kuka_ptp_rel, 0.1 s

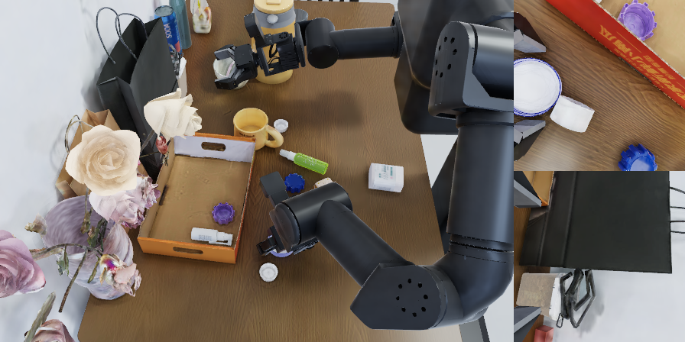R joints 19 -10 0 -107 -7 11 5, 471 -242 168, 96 12 -25, 13 -99 2, 107. L joints -10 54 -57 -117 29 55 -5, 265 178 9, 18 -29 -94, -86 -50 -1, 82. Camera 275 698 950, 5 -61 -79, -100 -7 -1

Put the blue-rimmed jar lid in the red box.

L: PTP_REL {A1 -0.07, A2 -0.05, A3 0.00, A4 -0.11, A5 -0.02, A6 0.36, A7 0.11}
L: GRIP(46.3)
